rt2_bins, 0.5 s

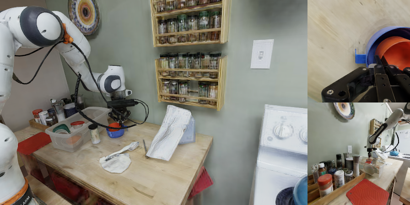R 575 86 56, -5 5 -100, -70 71 8, 3. Camera -72 -591 524, 78 52 -35, 52 -85 -8

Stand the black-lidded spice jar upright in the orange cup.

0 128 128 147 129 128 132 201
